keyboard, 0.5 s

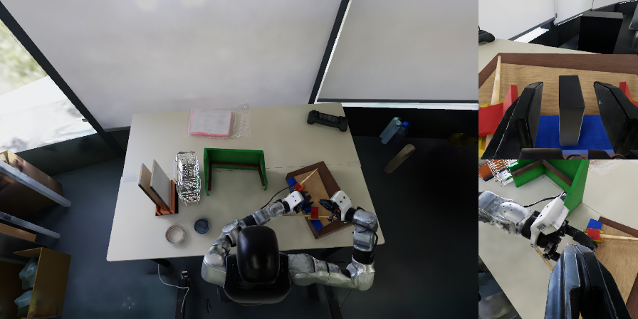R 285 923 330, -64 50 59, 68 0 74, 0. L 274 1050 396, 91 14 39, 39 1 -92, 45. Camera 1175, -2 87 49, 100 2 0

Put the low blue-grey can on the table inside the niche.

R> a5 f33 w19 e9 z43 L> a40 r19 s18
